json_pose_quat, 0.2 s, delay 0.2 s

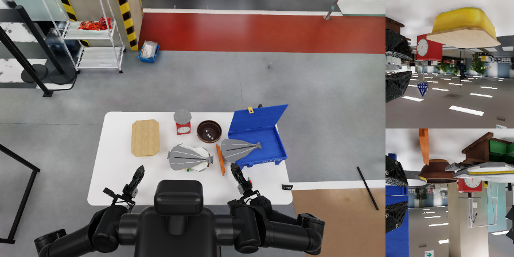R 381 -287 134, 92 39 -1, 1 0 100, 25. L 355 218 145, 93 -37 0, 0 0 100, 20. Camera -88 -32 1374, 49 -2 -87, 0 -100 2
{"right": {"position": [0.381, -0.287, 0.134], "rotation": [0.388, 0.391, 0.591, 0.589], "gripper": 0.025}, "left": {"position": [0.355, 0.218, 0.145], "rotation": [0.587, 0.585, 0.396, 0.395], "gripper": 0.020}}

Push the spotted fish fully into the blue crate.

{"right": {"position": [0.384, -0.276, 0.131], "rotation": [0.349, 0.487, 0.539, 0.591], "gripper": 0.019}, "left": {"position": [0.355, 0.217, 0.145], "rotation": [0.586, 0.586, 0.395, 0.396], "gripper": 0.021}}
